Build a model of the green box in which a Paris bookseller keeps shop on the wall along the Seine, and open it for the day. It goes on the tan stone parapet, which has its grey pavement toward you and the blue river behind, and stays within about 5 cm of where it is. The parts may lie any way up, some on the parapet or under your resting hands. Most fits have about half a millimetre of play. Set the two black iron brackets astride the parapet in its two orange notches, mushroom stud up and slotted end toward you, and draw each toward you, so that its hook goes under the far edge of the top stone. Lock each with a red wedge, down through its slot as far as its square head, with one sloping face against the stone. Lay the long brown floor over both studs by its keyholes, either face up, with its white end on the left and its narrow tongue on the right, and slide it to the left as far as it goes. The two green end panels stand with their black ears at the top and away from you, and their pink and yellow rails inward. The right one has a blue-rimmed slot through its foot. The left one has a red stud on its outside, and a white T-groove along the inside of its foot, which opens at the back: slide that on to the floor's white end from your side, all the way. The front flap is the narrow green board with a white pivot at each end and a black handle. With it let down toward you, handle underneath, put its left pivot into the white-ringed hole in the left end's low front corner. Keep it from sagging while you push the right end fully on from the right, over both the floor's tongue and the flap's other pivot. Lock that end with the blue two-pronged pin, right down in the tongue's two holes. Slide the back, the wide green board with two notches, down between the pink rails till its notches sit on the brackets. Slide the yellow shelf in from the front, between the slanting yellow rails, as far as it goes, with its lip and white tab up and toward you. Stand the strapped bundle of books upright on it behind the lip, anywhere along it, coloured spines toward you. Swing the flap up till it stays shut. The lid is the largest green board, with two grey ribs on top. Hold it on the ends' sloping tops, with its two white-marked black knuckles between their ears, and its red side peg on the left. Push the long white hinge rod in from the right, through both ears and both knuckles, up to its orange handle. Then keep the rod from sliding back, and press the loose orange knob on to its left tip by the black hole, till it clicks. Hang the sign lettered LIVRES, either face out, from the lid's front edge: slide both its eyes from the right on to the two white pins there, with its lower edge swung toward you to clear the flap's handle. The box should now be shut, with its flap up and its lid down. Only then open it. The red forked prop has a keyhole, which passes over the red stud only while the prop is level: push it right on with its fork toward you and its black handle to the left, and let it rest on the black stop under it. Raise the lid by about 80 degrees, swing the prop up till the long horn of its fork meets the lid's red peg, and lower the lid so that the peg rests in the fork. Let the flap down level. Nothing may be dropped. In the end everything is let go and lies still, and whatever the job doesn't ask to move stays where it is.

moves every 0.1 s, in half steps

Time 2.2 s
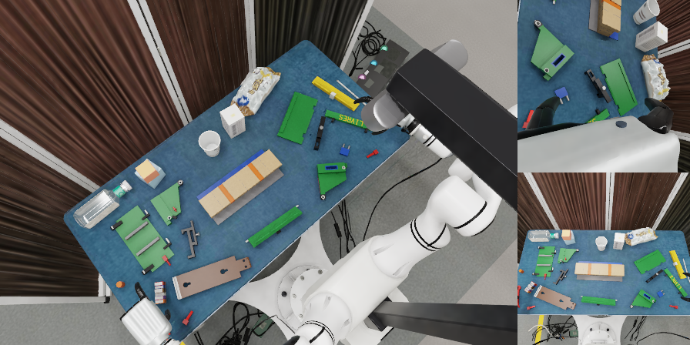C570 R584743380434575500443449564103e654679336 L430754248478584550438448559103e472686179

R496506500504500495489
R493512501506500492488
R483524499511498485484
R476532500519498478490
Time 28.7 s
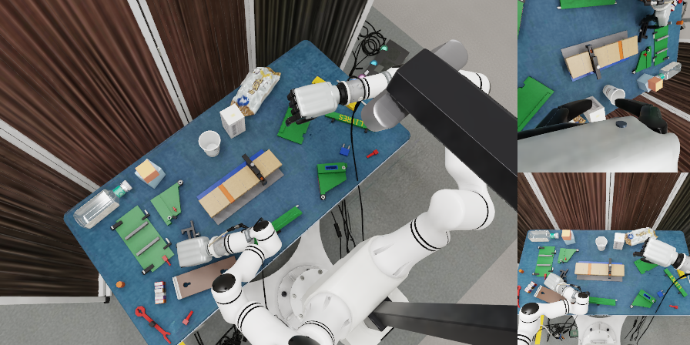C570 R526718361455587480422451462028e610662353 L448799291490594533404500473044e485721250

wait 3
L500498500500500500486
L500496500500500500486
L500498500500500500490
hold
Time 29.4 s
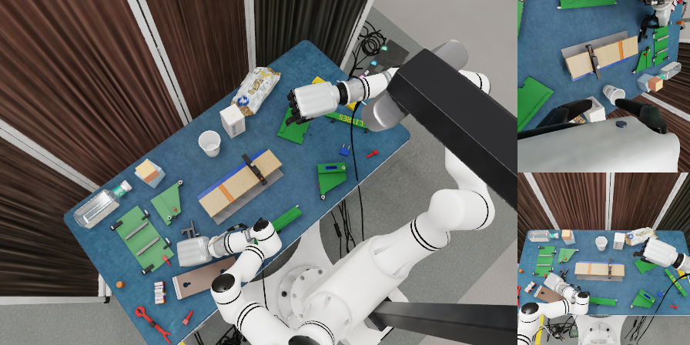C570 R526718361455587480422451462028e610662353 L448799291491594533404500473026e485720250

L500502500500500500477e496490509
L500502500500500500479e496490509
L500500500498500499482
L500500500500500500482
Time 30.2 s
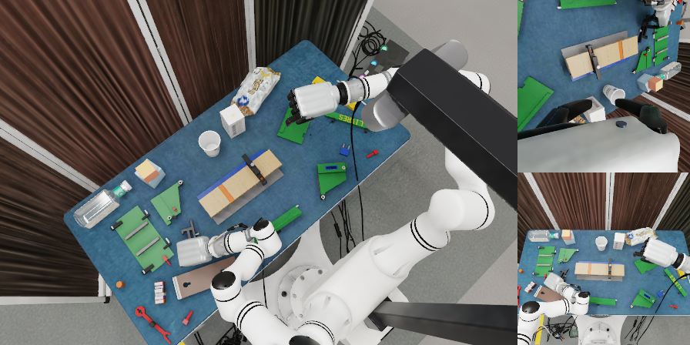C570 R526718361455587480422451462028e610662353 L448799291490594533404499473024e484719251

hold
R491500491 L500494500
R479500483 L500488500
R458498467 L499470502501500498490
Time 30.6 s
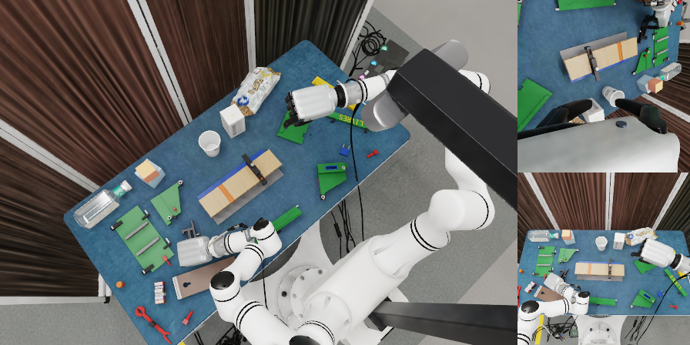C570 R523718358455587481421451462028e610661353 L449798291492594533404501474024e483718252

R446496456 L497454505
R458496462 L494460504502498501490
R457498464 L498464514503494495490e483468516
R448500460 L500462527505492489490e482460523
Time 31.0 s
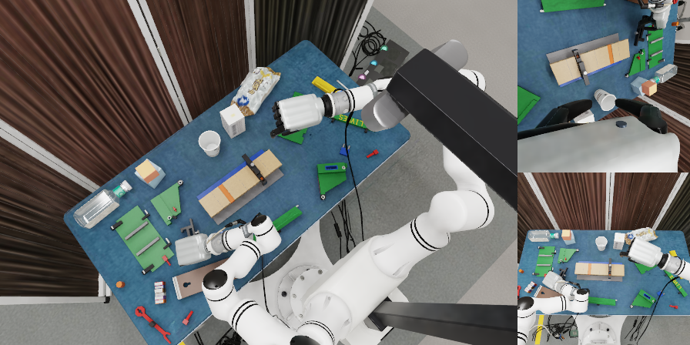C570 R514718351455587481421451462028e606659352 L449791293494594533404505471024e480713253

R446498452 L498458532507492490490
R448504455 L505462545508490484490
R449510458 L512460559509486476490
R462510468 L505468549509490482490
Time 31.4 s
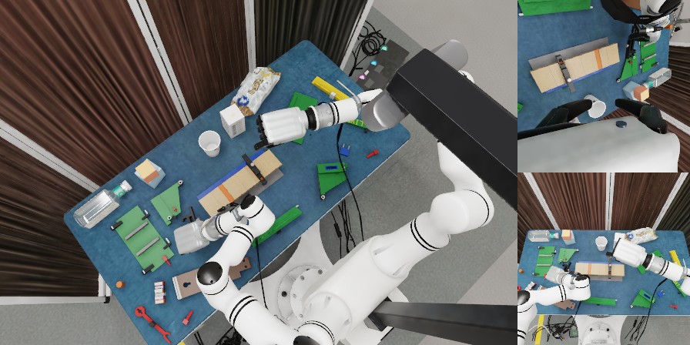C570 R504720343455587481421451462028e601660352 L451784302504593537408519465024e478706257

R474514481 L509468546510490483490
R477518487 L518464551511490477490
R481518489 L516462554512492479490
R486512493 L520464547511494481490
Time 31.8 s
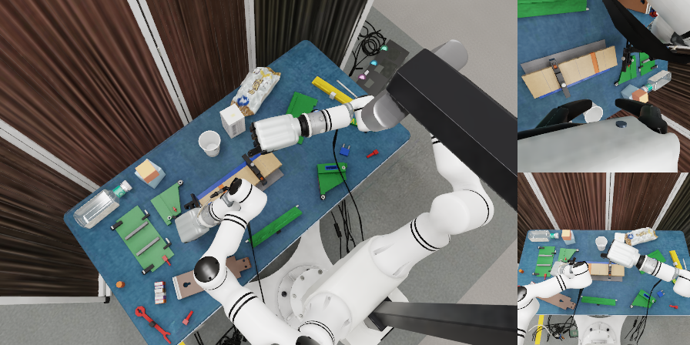C570 R501723340455587480421451462028e598663352 L455778311516589544414534462024e478701260

R490510497 L530462548512494479490
R493508497 L528462549512494479490
R495502497 L532460544512496479490
R496500500 L538456540514498480490
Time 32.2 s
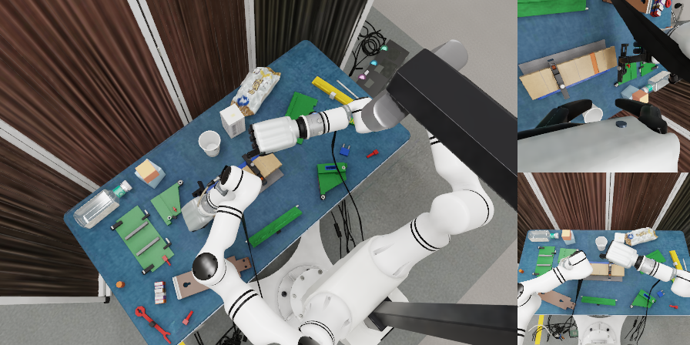C570 R500725340455587480421451462028e597664353 L462771320528581551422551463024e477696262

L542454538514500480490
L543452530513500482490
L545450526513502482490
L548450525515502483490
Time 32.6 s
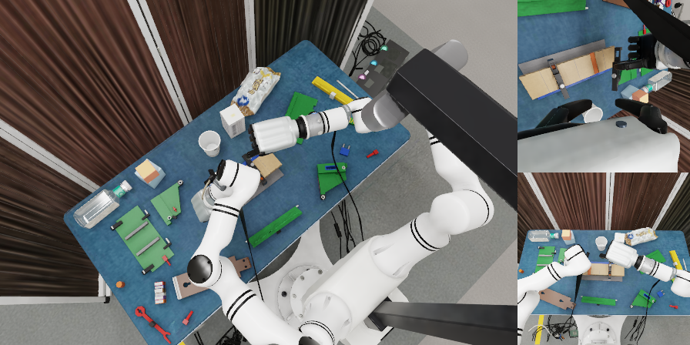C570 R500725340455587480422451462028e597664353 L471763325538572557429563468024e476693262

L526468515509500491490
L526468506507502490490
L537456507511504487490
L548446510513504486490
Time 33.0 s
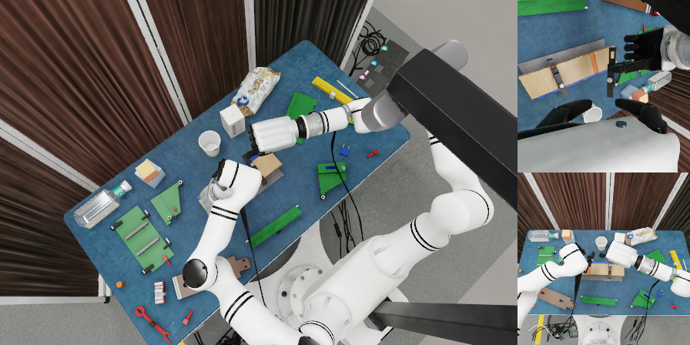C570 R500724340455587480422451462028e597664353 L480754329547563562435572476024e474691261

L527466504508502493490
L527466500508504493490
L536456499511504490490
L547446500512504488490
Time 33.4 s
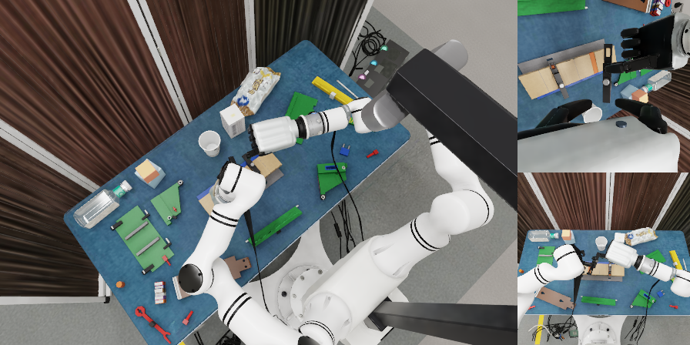C570 R500724340455587480422451462028e597664353 L489746329553554565440579483024e473690259

L527464500508502493490
L521470497507504495490
L522468495507504495490
L524468496507504495490e489482490
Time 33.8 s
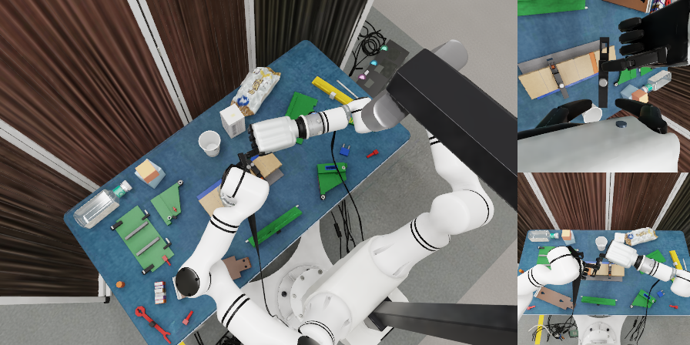C570 R500724340455587480422451462028e597664353 L495740329558548566444582489024e472689258

L517474497506502496490e489480490
L512478497505502498490
L508486497
L505488498503500499490
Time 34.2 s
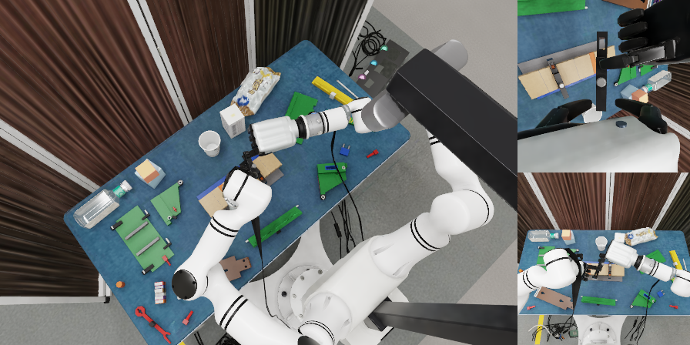C570 R500724340455587480422451462028e597664353 L498736328560545566446584492024e470687257

L505488498503500499490
L505486498504500500490
L504486497504500500490e491484491
L504488497503502499490e491482491
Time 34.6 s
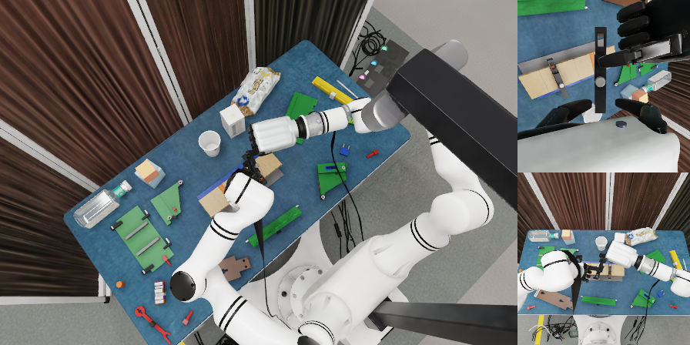C570 R500724340455587480422451462029e597664353 L500734328561542567447585495024e470686256

L501492498
L498496499
L496498500
L496498500
L496498500
L496498500
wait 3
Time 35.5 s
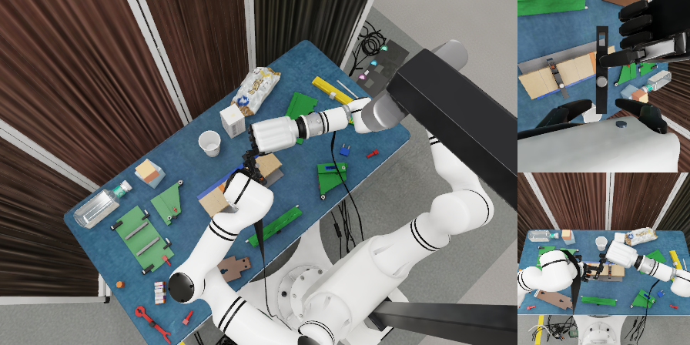C570 R500724340455587480422451462029e597664353 L500733328562542566447585495024e469684256

hold
R499504497
R497510496498500499500
R495518496497502496500
R495520497
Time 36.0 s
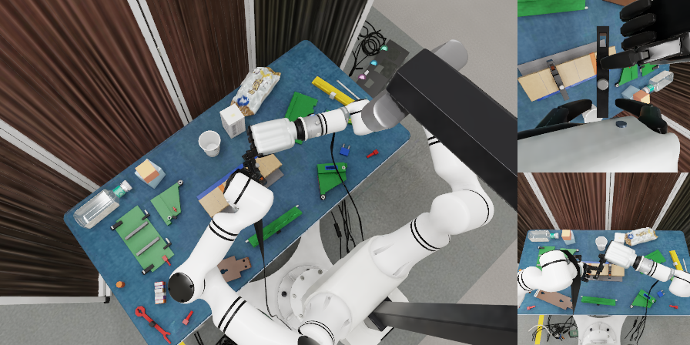C570 R499727339456587480421451463029e596666353 L500733328562542566447585495024e469684256

R495516496
R495514496501500498500
R496512498
R496512498
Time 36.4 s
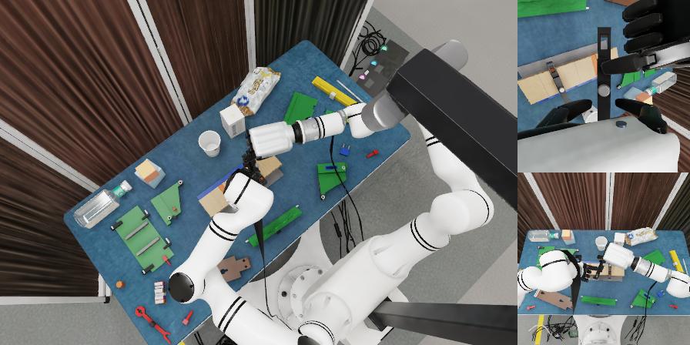C570 R498730339457588480420452463029e595667353 L500733328562542566447585495024e469684256

R496510498
R496510498
R496506498
R497504501
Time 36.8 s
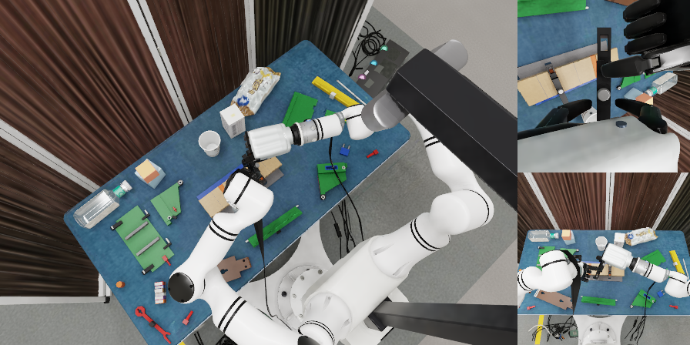C570 R497731338457588480420452463029e594669353 L500733328562542566447585495024e469684256

R499502502498500499484
R502500501498500499484
R503500499500500500493
hold
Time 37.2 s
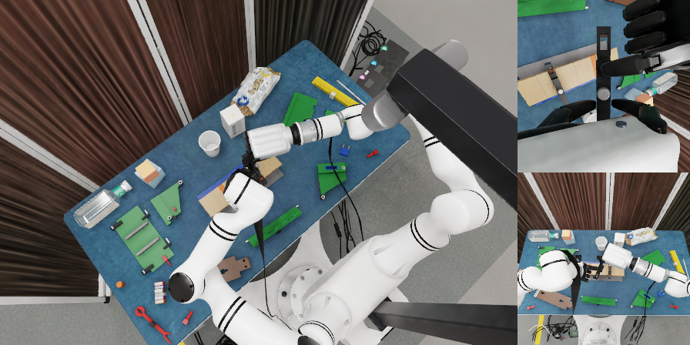C570 R497731338457588480420452463018e594669353 L500733328562542566447585495024e469684256

hold
hold
hold
R500500500500500500485
R500500500500500500485
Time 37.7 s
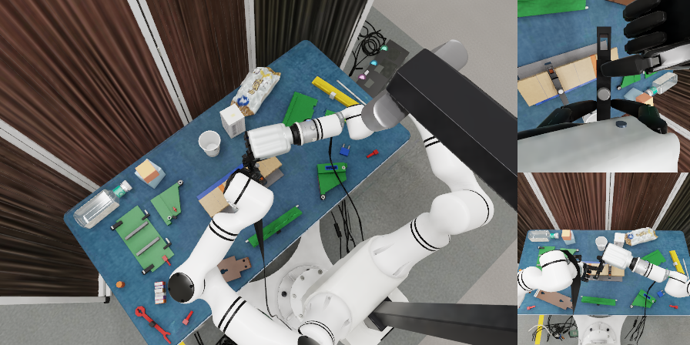C570 R497731338457588480420452463015e594669353 L500733328562542566447585495024e469684256

R500500500500500500491
R500500500500500500491
R500500500500500500491
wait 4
L500500500500500500523
L500500500500500500523
L500500500500500500518
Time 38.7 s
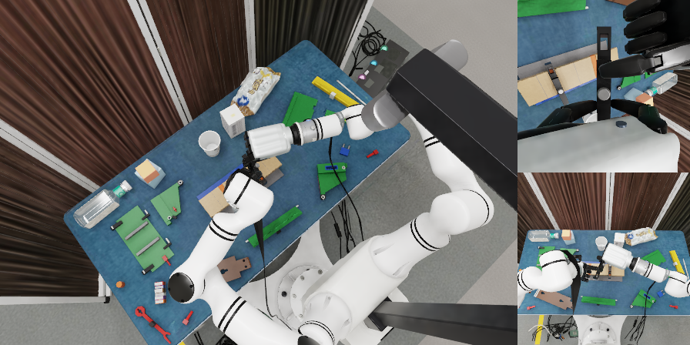C570 R497731338457588480420452463015e594669353 L500733328562542566447585495033e469684256

L500500500500500500505
hold
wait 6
L495496493
L487492485
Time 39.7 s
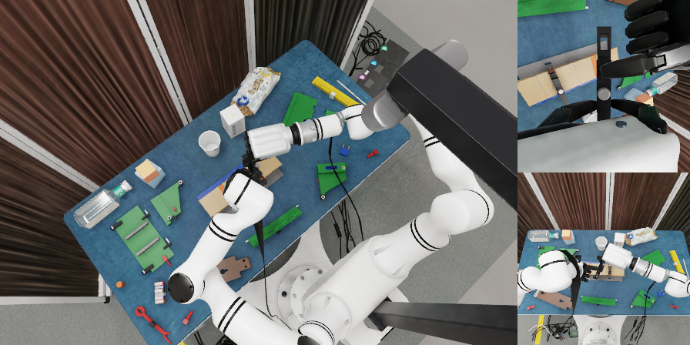C570 R497731338457588480420452463015e594669353 L500732327562542566447585495034e469684255

L478488476
L475486473
L476486475
L481490480e484482473
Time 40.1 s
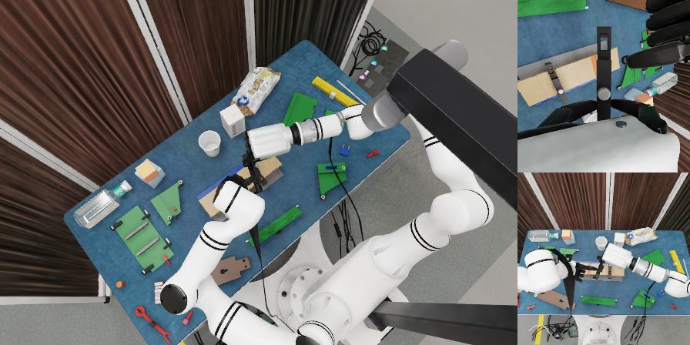C570 R497731338457588480420452463015e594669353 L496729323562542566447585495034e466683251

L490494489e487482481
L491496491
L492496489
L489496486
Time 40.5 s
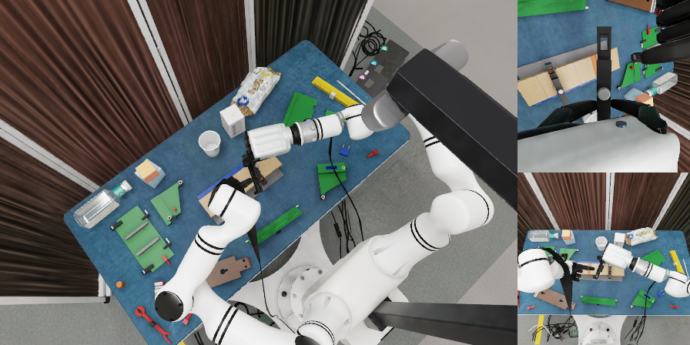C570 R497731338457588480420452463015e594669353 L494728321562542566447585495034e464680248

L491496487
L490496489
L492496489
L495498493e493488486
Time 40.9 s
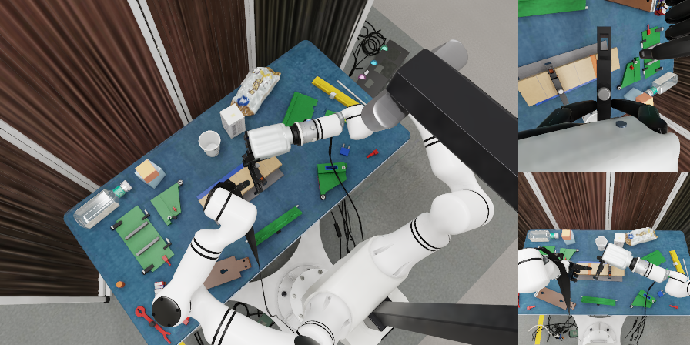C570 R497731338457588480420452463015e594669353 L492727319562542566447585495034e463680246

L497500496e495490491
hold
hold
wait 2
R489500508500496496491 L500498500498496495500
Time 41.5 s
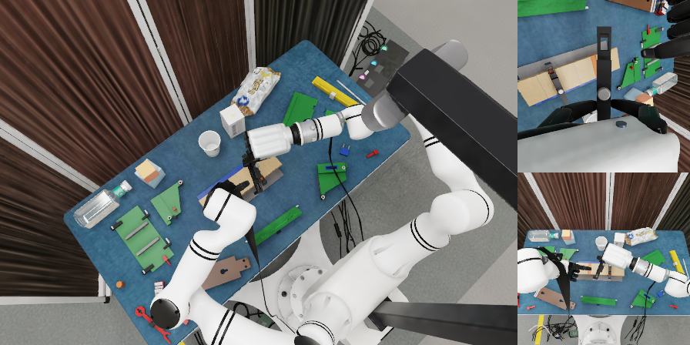C570 R497731338457588479420453463015e593669353 L492727319562542567447585495034e463678246

R480498515502494492491 L500492500498492490500
R460494532505492485491 L501478503497484483500
R449492542505488480491 L503470504496480480500
R460492536510492489491 L503478504498486486500
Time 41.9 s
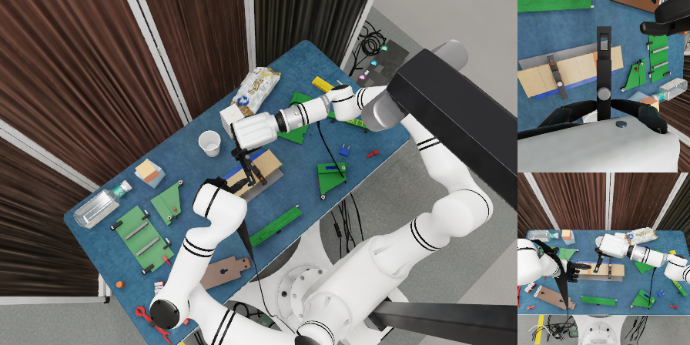C570 R490730344468592478418461458015e585667350 L492723319559537572458590488034e463677246

R464486534512494484491 L503474504497486483500
R460480538508496473491 L502468505495478478500e499474497
R463476536511496485491 L502474505496484485500e500472496
R485470522514502485491 L503474504497486483500
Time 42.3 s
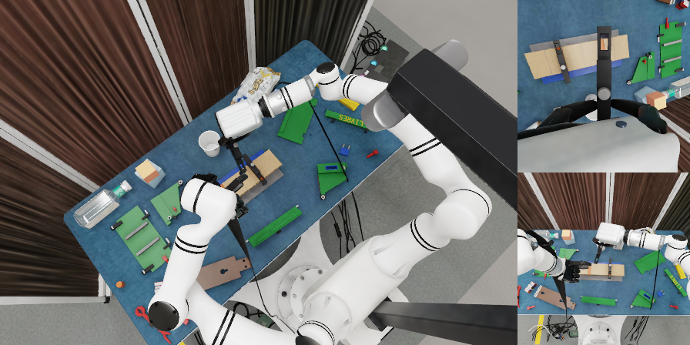C570 R484726351482597481414475455015e578663345 L492719320554532578471594481034e463674246

R498458513514508476491 L503468504495478478500
R501430503516514481491 L504464506495474473500
R515434492516516485491 L504468506495476473500
R519450484509514491491 L503476504493476472500
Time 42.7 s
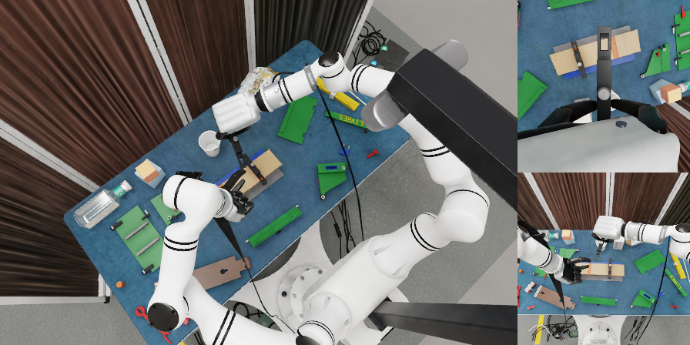C570 R485716351493599491408490461015e579647338 L492713321545527585490596475034e463672246

R513464486506510496491 L505480504493474472500e496490489
R507486495504506497491 L506484505496474471500e495492487
R501494498 L502486505496474471500
L500488504493474472496
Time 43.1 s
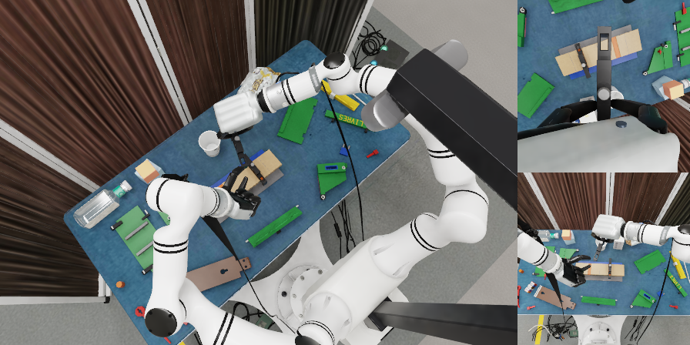C570 R486711349494600494407492465015e582640335 L493710322532523592517594470034e462672243

L504486506493476472500
L506488505496476471500
L504488506496474471500
L506488505496474471500
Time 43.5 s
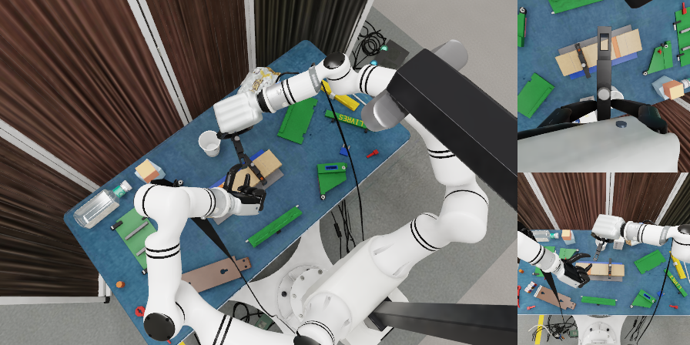C570 R486711349494600494407492465015e582640335 L493707323518522596541587472034e461675242

L506486505494476471500
L506486505496476471500
L504486506496474471500
L506488505496476471500
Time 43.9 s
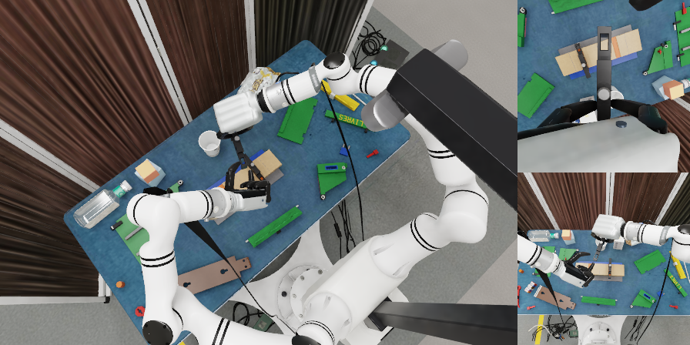C570 R486711349494600494407492465015e582640335 L494705323505524597560577478034e460678239

L506486505496476471500
L506486505496476471500
L505486507496476471500
L505490507495476473500
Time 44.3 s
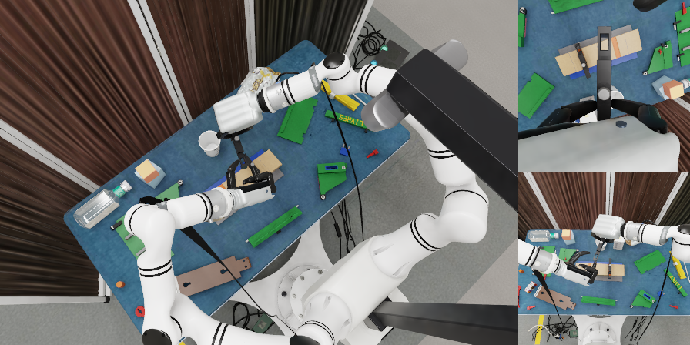C570 R486711349494600494407492465015e582640335 L494703324493528596577562487034e459682236

L504490506495474473500
L505496504496474471500
L506500505498476472500
L506504505498476472500
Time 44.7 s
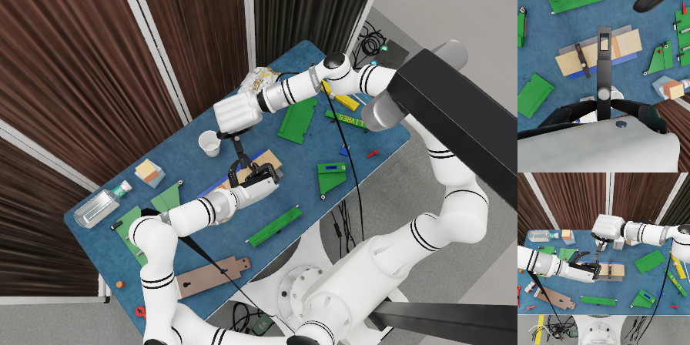C570 R486711349494600494407492465015e582640335 L495703325480536591590544503034e459688230

L504504506496474471500
L504504506496474471500
L504504506495474473500
L504506506495474473500
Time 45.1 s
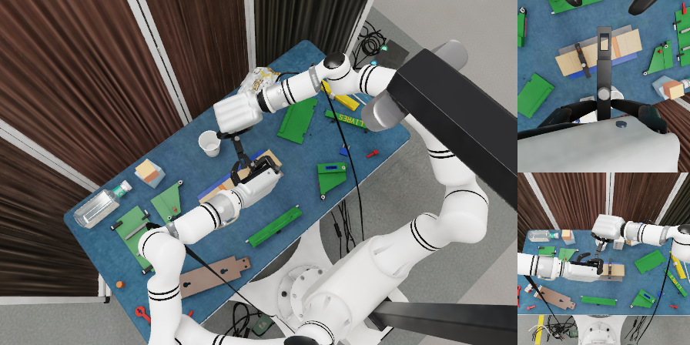C570 R486711349494600494407492465015e582640335 L495703326471545584595525520034e459694225

L504506506497476474500
L502510510496478476500
L498512514497480479500
L496514518499488488500
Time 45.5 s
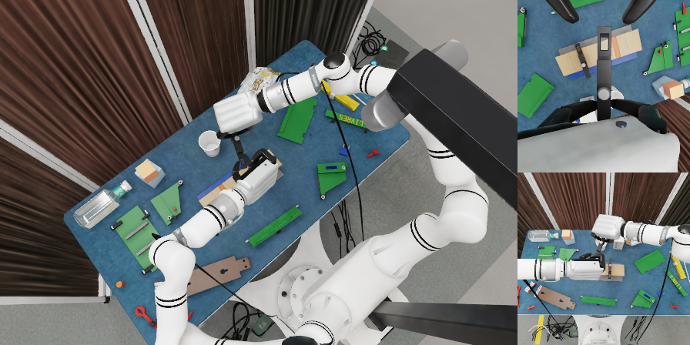C570 R486711349494600494407492465015e582640335 L495705329466552578594511533034e460698222

L494514517500494496500
L496512513
L498508514499498497500
L499506511
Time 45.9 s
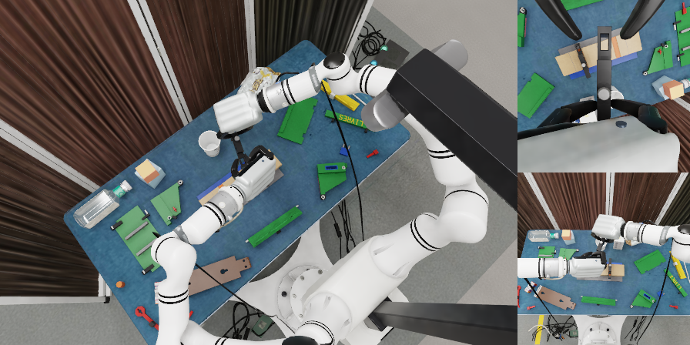C570 R486711349494600494407492465015e582640335 L494707331465553577593509535034e461700223

L497506512
L497508512
L499508511
L501506507
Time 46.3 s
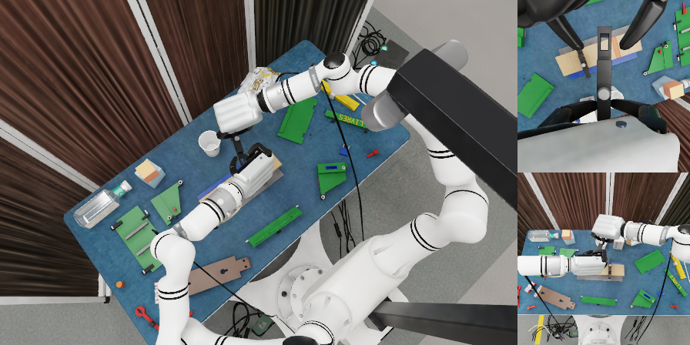C570 R486711349494600494407492465015e582640335 L493709333465553577593509536034e461700224

L501502503
hold
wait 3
L500504504
L497506510
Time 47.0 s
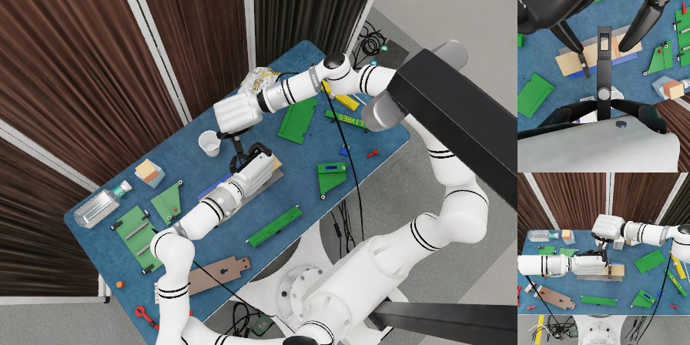C570 R486711349494600494407492465015e582640335 L493709334465553577593509535034e461700225

L495510515
L493512514
L495512511
L497510512
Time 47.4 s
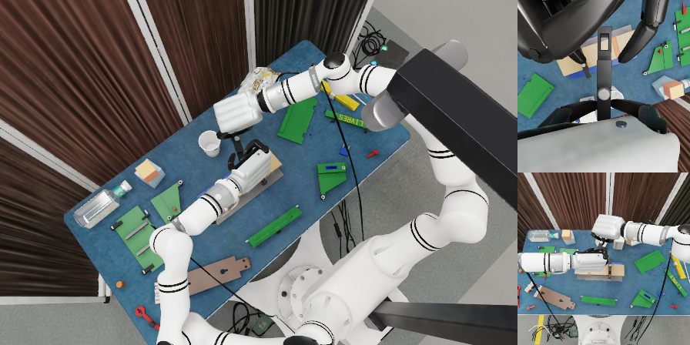C570 R486711349494600494407492465015e582640335 L492711337465553577593509536034e462701227

L497510512
L496508509
L497508507
L498506508
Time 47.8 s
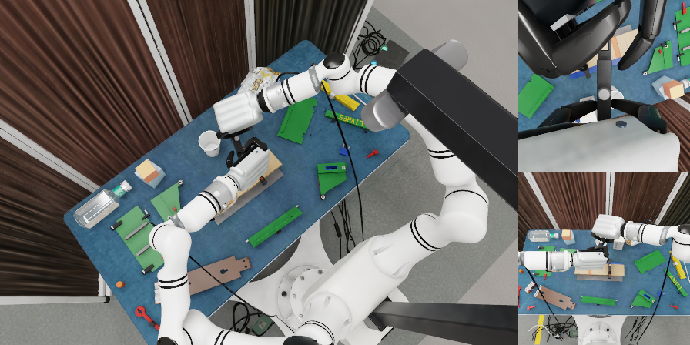C570 R486711349494600494407492465015e582640335 L491712338465553577593509536034e462701229

L499506506
L501504503
L500502500499500502482
L500502500499500502482
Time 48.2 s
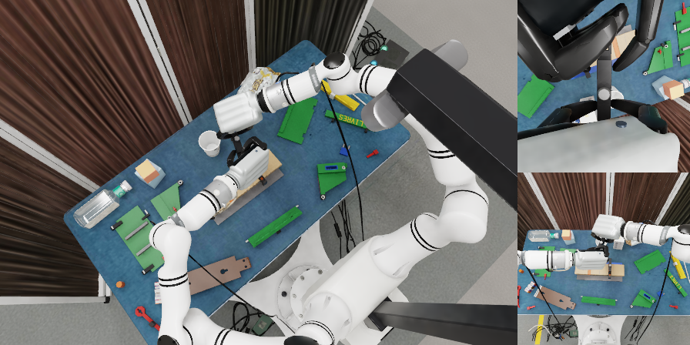C570 R486711349494600494407493465015e582640335 L490713339465553577593510536021e462701229

L502500501499500502494
L504498500
L504498500
L504498500
L504498500
